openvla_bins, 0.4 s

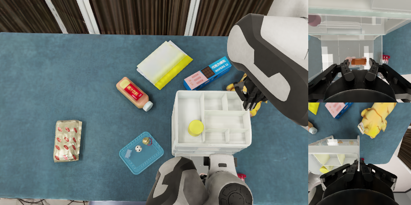R 275 5 652, 0 67 74, 100 2 -2, 5. L 203 260 776, 12 19 97, 99 1 -12, 66. Camera 852, -1 -37 -93

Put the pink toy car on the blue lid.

128 128 128 128 128 128 0 128 128 128 128 128 128 78
